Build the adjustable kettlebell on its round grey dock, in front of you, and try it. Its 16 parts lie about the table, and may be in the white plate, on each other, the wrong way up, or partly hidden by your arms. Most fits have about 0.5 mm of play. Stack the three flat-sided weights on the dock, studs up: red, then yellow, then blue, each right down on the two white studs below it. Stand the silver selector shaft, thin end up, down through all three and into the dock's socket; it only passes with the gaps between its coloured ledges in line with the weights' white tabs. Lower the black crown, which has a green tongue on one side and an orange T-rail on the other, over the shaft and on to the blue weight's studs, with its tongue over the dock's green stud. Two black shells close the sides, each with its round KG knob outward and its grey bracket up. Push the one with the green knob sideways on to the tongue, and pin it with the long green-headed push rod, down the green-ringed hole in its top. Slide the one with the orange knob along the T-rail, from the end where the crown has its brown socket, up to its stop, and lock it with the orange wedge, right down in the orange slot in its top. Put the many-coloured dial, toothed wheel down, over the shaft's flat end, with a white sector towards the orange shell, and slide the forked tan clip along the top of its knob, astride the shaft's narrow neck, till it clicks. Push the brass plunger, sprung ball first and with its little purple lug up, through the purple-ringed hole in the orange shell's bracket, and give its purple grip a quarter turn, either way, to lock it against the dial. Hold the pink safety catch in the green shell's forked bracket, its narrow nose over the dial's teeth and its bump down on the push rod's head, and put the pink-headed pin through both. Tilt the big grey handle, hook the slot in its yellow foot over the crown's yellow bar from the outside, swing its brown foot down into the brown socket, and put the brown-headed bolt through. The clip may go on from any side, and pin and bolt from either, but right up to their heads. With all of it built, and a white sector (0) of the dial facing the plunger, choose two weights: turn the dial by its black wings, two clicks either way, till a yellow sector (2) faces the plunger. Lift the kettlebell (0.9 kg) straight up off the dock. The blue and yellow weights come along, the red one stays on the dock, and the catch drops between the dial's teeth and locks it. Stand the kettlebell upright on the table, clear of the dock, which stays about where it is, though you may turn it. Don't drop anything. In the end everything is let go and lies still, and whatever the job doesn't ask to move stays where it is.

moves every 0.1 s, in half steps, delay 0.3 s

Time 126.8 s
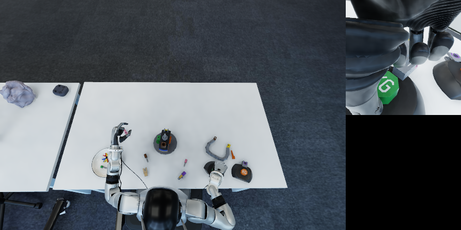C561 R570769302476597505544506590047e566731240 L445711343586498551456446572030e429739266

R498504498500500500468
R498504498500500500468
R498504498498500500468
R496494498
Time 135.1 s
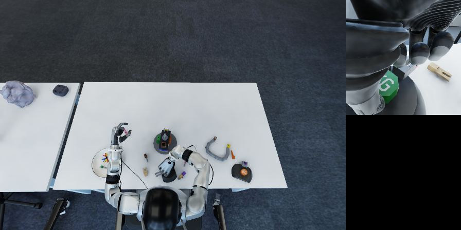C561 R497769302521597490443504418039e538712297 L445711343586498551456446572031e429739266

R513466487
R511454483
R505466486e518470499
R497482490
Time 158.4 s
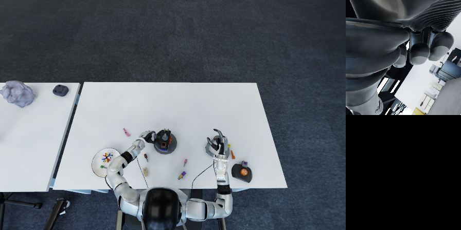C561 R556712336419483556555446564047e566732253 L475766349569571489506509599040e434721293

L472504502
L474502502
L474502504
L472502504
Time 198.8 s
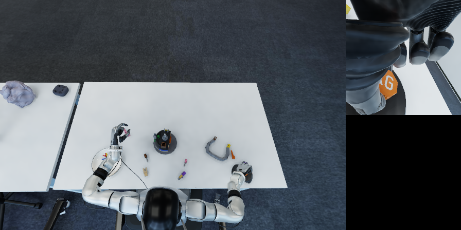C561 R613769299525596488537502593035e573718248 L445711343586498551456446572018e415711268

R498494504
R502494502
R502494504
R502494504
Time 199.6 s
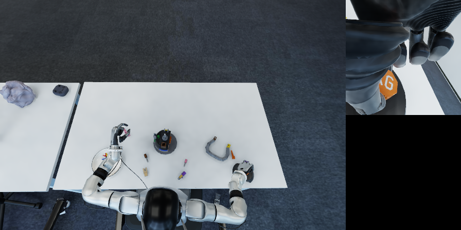C561 R613764300525596488537502593035e574714247 L445711343586498551456446572018e415711268

hold
R483494521504490498490
R467490542506480498490
R444484566508464496490
R429486579508454496490
R415488583506446496490
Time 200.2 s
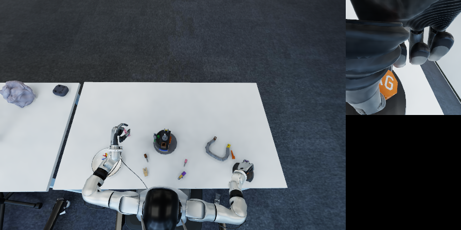C561 R612763302525596491535500594035e574714248 L445711343586498551456446572018e415711268

R411490584504442496490
R407492580502438494490
R405496578502436494490
R400498572500434494490
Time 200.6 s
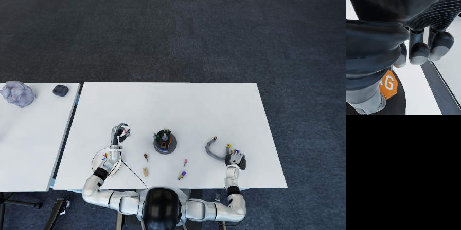C561 R600759316529596504510493599035e574715251 L445711343586498551456446572018e415711268

R398500566496432494490
R393506559494428494490
R389510555492426495490
R387516545490426495490
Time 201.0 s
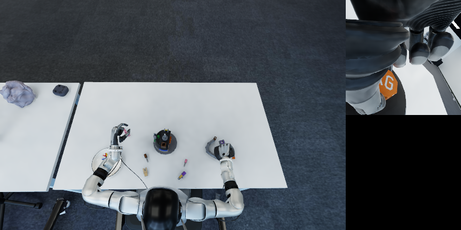C561 R584756330527595518471490595035e573716256 L445711343586498551456446572018e415711268

R384520539490426495490
R384528529488426495490
R383532521488426495490
R394536510488434495490
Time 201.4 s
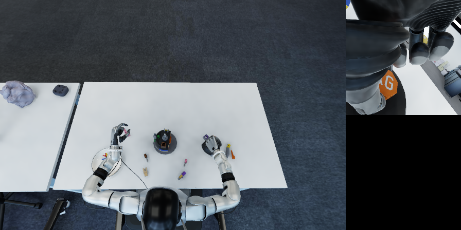C561 R564756341520594527433493574035e571717266 L445711343586498551456446572018e415711268

R404538506490440495490
R432542500494460496490
R456542501496478496490
R476526499498490498490
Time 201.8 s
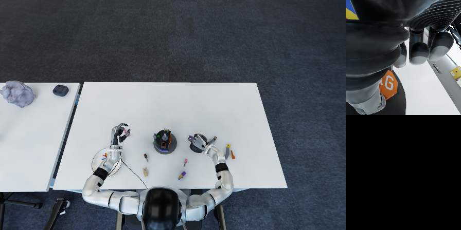C561 R544761345510596528408498540035e565719276 L445711343586498551456446572018e415711268

R484510503
R488500503
R486498503
R484496503
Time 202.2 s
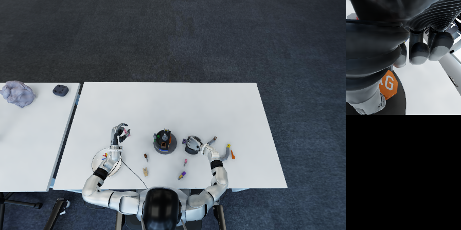C561 R538767344508596526404501527035e561721280 L445711343586498551456446572018e415711268

R484496503
R488496503
R492496500
R494498500
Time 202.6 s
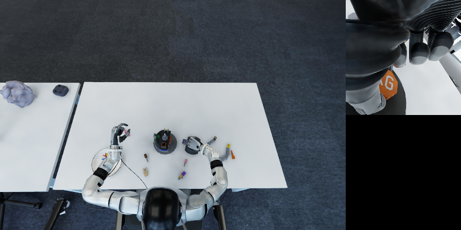C561 R538768344508596526404501527035e561721281 L445711343586498551456446572018e415711268

R496498500
hold
hold
R502506500502502500490
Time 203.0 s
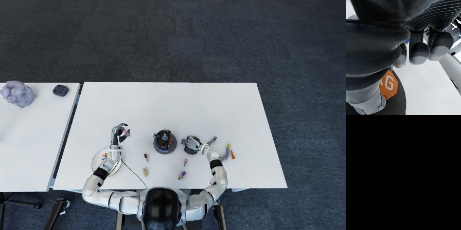C561 R537767344507596526403501525035e560721281 L445711343586498551456446572018e415711268

R502512502
R502516502502504502490
R504518500
R506518498
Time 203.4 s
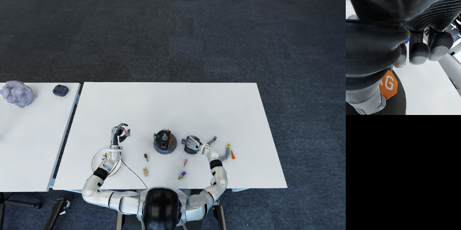C561 R536767345507596527403500526035e560721281 L445711343586498551456446572018e415711268

R504512498
R502510496
R502508494
R502506496
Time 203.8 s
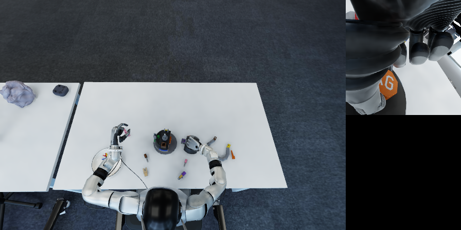C561 R537769345507596528404499528035e559722281 L445711343586498551456446572018e415711268

R500506496
R502506496
R502504496
hold
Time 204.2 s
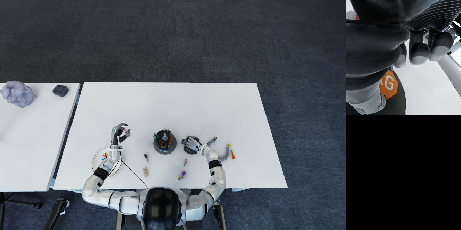C561 R537769345507596528404499528035e559723281 L445711343586498551456446572018e415711268

hold
hold
hold
hold
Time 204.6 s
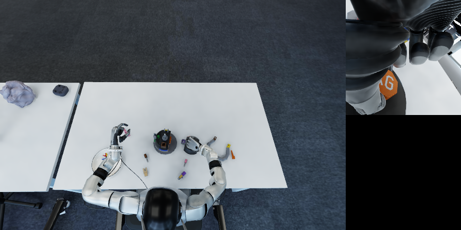C561 R537770345507596528404499527035e559723281 L445711343586498551456446572018e415711268

hold
R500500500500500500514
R500500500500500500505
hold
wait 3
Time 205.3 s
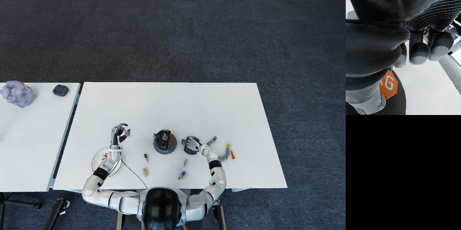C561 R537770345507596527404499527035e559723281 L445711343586498551456446572018e415711268

R502500502500500500515
R504498502500500500515
R504486502500500500507
R500476502
R498458500
R494448502
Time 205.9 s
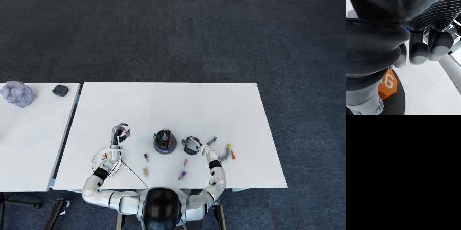C561 R537770345507596527404499527045e560722281 L445711343586498551456446572018e415711268

R492460500
R490480501
R494492500
R498494502
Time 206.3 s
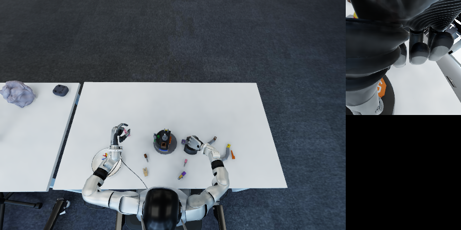C561 R538764345508596528404500527046e562720280 L445711343586498551456446572018e415711268

R498494502
R498494502
R498496502
hold
hold
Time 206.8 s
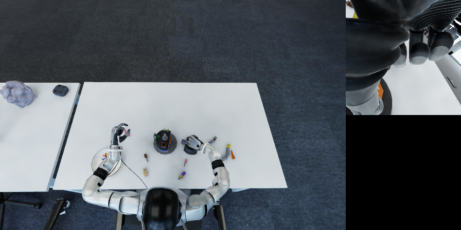C561 R538763345507596527404500527046e562719280 L445711343586498551456446572018e415711268

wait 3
R500500502504510498500
R500498502508520496500
R500496504512536495500
R502492506516548495500
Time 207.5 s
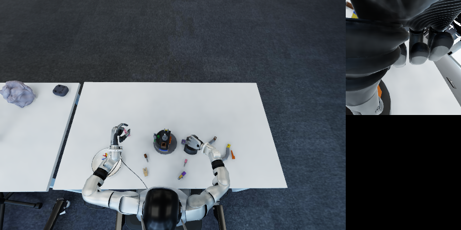C561 R538762345508596528404500528046e563719279 L445711343586498551456446572018e415711268

R505486514518560493500
R509478521517566491500
R505480516515566489500
R506484504513566487500
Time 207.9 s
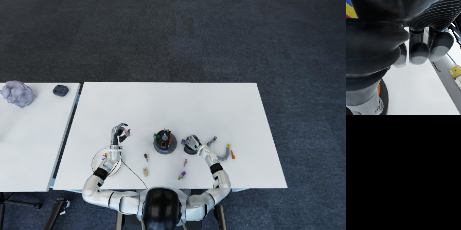C561 R538763346519593530413502549046e563723276 L445711343586498551456446572018e415711268

R495496484513556487500
R488504471513546487500
R488524473509526489500
R493534484507512492500
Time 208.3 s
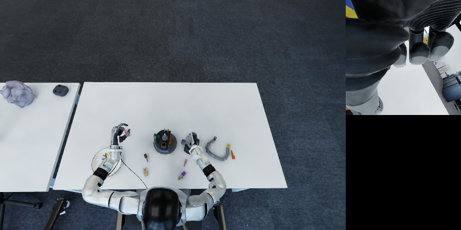C561 R539760348536589526439502579046e559728276 L445711343586498551456446572018e415711268

R498526494504502494500
R500514498
R496504498
R496504496
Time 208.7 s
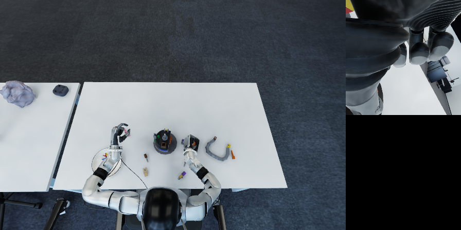C561 R537764345544587523453500588046e555734276 L445711343586498551456446572018e415711268

R496502496
R496502496
R494502496
R496502498
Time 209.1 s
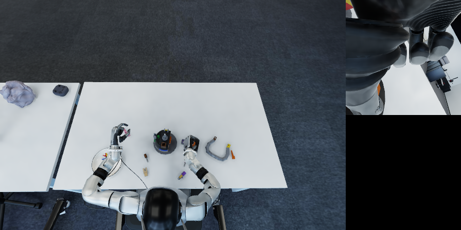C561 R537765345545586523453501588046e555734276 L445711343586498551456446572018e415711268

hold
hold
hold
hold
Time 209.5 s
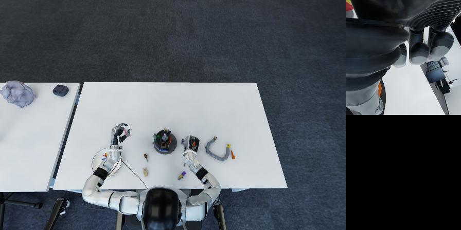C561 R537765345546586524452501588046e554734276 L445711343586498551456446572018e415711268

R500510500
R500518500
R502526500
R502526500
R502522500500502498491e495496510
R500516502500502498491e497492512
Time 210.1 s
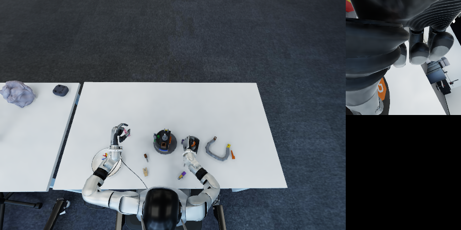C561 R536767344545586525451500587046e554735276 L445711343586498551456446572018e415711268

R500510502498502500460
R502508500498502502461
R502504500498502500469
R504502500498502500469
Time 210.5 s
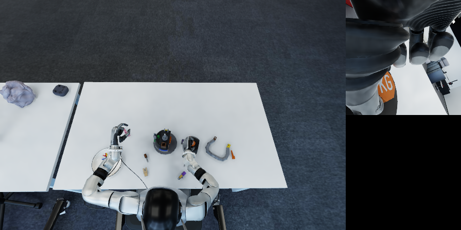C561 R536770345546585525451500587039e553735276 L445711343586498551456446572018e415711268

R504502500498502500469
R502494498
R504482498
R500466498
R498450502
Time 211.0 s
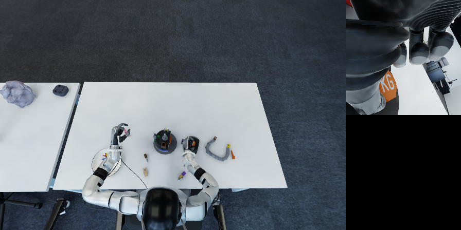C561 R536770345545586525452500588035e553735277 L445711343586498551456446572018e415711268

R496460504
R496478504
R498490504
R500490506
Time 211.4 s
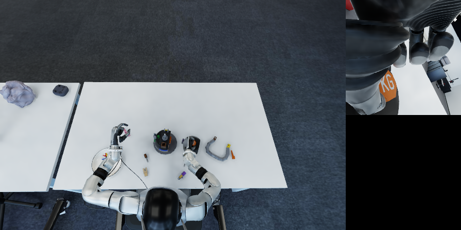C561 R536766344546586523452502588035e555733277 L445711343586498551456446572018e415711268

R500490506
R500490506
R500492504
R500496502
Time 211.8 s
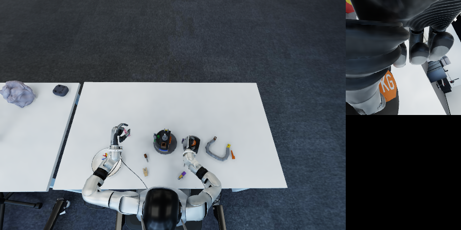C561 R536765344546586523452502588035e555732277 L445711343586498551456446572018e415711268

hold
hold
hold
R506474494509504513490
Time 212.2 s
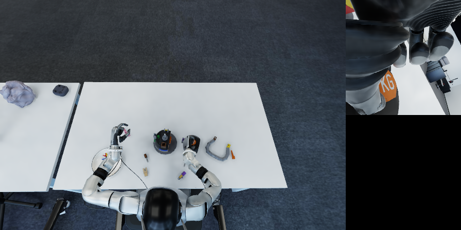C561 R536764344546586524452501588035e556732277 L445711343586498551456446572018e415711268

R511448487514508527490
R523424477521506551490
R530416470524502569490
R520434461523494579490
R499450456523486583490
R471480448521484585490
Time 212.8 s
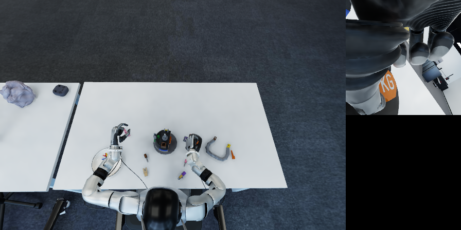C561 R540755342530591529457485589035e561730272 L445711343586498551456446572018e415711268

R452496441521484583490
R426514438519486581490
R412524437519488579490
R400532440519490573490
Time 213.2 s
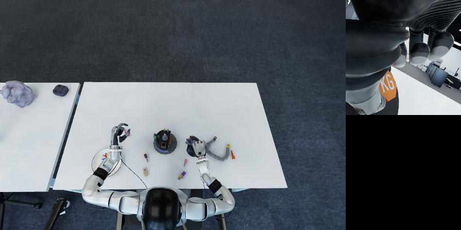C561 R540749332483590540467457584035e567729258 L445711343586498551456446572018e415711268

R394540438516490565490
R392548442514490561490
R395552446512490561490
R414550471507490546490
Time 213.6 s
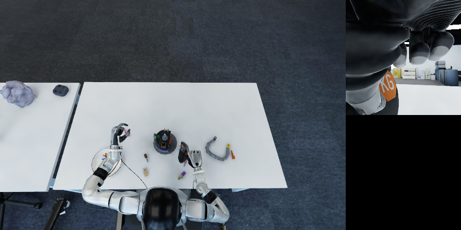C561 R526753322442566548490435576035e561738247 L445711343586498551456446572018e415711268

R429546492502492532490
R459536515499494516490
R477530523496494508490
R489522513494496502490
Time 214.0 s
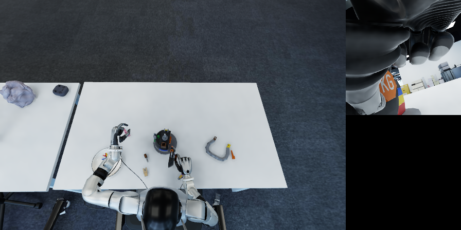C561 R510760318424540551509428569035e550746244 L445711343586498551456446572018e415711268

R490514497494496504490
R491508489494498504490
R491508489496498504490
R491508489
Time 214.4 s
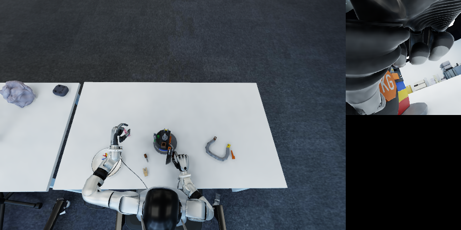C561 R508763322422537550511428569035e547748249 L445711343586498551456446572018e415711268

R489506489
R489504491
R492502493
R496502494
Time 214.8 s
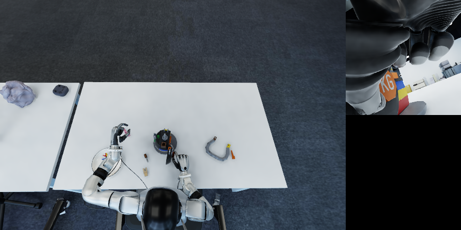C561 R508764322422536550512429570035e547748249 L445711343586498551456446572018e415711268

R496500496
hold
hold
hold
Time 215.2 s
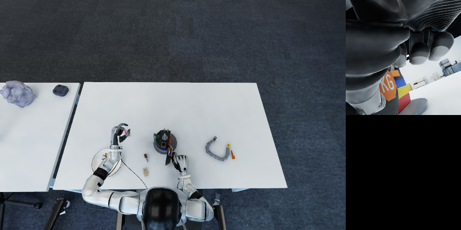C561 R507764321421536549512430570035e547748249 L445711343586498551456446572018e415711268

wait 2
R500504504
R502508506500498498490
R503512510
R503510510
R502508508
R502504506
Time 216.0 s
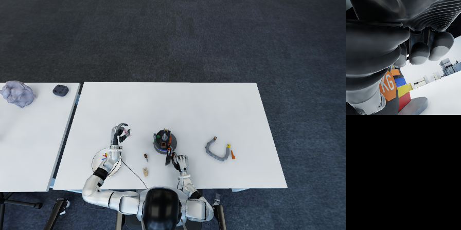C561 R507765321421537549511430570035e547748249 L445711343586498551456446572018e415711268

R502500504
R502500504
R502500504
hold
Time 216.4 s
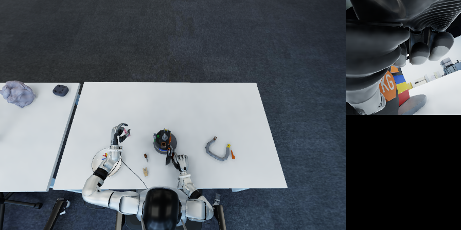C561 R507766322421537548510430571035e546748250 L445711343586498551456446572019e415711268

hold
hold
hold
R502498504
R502498504
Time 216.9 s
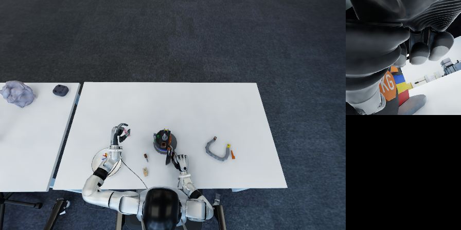C561 R507767322421537548510430571035e546748250 L445711343586498551456446572019e415711268

R500498506
R500500506
R500502506
R500502506
R502502508
R502500508
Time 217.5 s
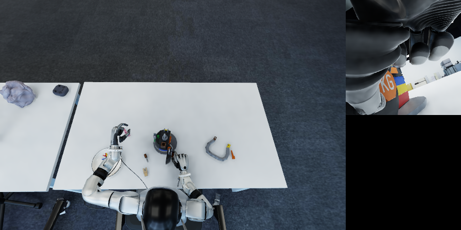C561 R507766324421537549510429570035e546748251 L445711343586498551456446572019e415711268

R503500510
R501500512
R500500508
hold
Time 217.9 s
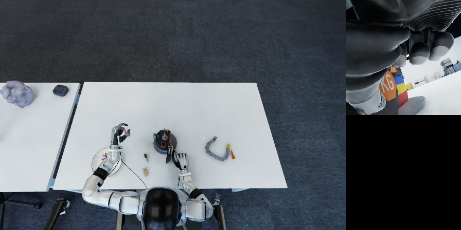C561 R507766325421537548510430570035e546748252 L445711343586498551456446572019e415711268

hold
hold
R500500508500502502490
R501500514
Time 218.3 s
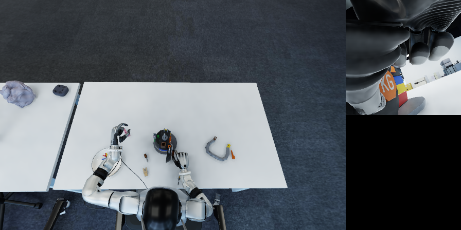C561 R507766326421537548510430570035e546748253 L445711343586498551456446572019e415711268

R503500522
R504500528
R506500532
R506500532
R506500532
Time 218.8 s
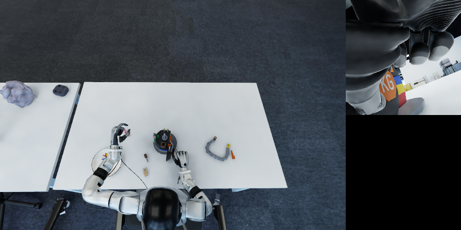C561 R508766329421537549511430570035e545748255 L445711343586498551456446572019e415711268

R506500532
R506500532
R506500532
R508500532
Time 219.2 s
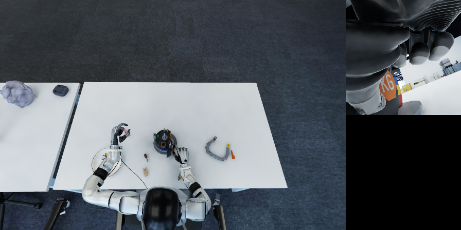C561 R508766334421537549511430570035e544748260 L445711343586498551456446572019e415711268

R506502528
R505500522
R505500518
R505500518
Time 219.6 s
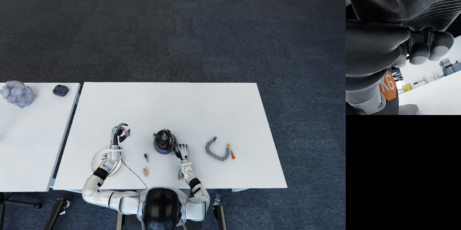C561 R509766340421537549511430570035e543747265 L445711343586498551456446572019e415711268

R505500520
R505500518
R503500516
R503500510
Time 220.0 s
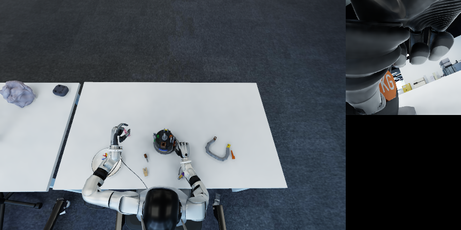C561 R509766343421537549511430570035e542746268 L445711343586498551456446572019e415711268

R502500506
R502498504
R500498504
hold
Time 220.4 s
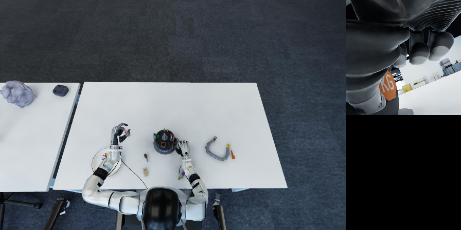C561 R510766345421536549511430570035e541745270 L445711343586498551456446572019e415711268

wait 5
R502500502500500500514
R502500502500500500505
hold
hold
hold
hold
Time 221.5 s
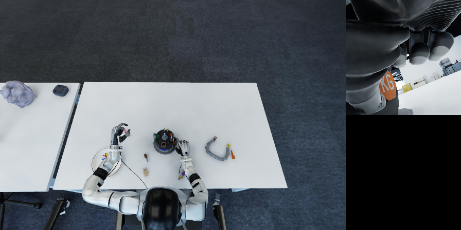C561 R510766345421536549511430570035e541745271 L445711343586498551456446572019e415711268

R500500500500500500510
R502502500500500500510
R510496493500500500505
R517494487
R513494489
R513496489
